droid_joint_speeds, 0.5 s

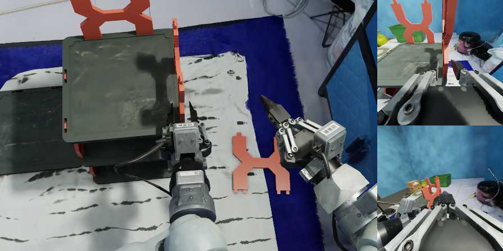R joints -92 53 16 134 31 -3 6, 415 -81 490, 88 47 -3, 46 -88 -13, 0. L joints 48 -58 36 -118 -42 9 -69, 476 50 360, 95 -2 -31, -2 -100 1, 31. Camera 109 79 1188, 37 -4 -93, -12 -99 0

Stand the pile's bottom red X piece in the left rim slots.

[-0.05, 0.03, -0.05, -0.06, -0.08, 0.02, 0.06, 0.60, 0.04, 0.20, 0.04, -0.16, 0.01, -0.03, 0.14, 0.68]
